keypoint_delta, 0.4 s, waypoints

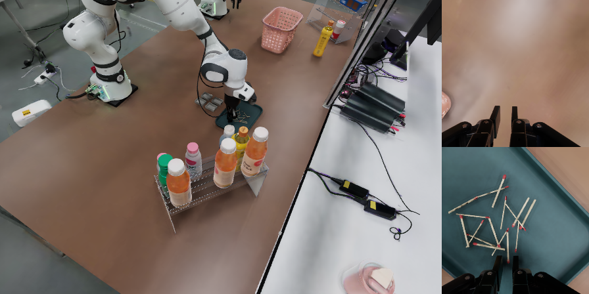R 99 868 811, 0 100 0, 23 0 -97, 16. L 117 592 1381, 0 100 -8, -99 -1 -13, 18. Camera 884, 5 81 59, 100 -6 0

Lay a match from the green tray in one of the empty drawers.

R501504500504500485497500515 L500500500504500500495500499
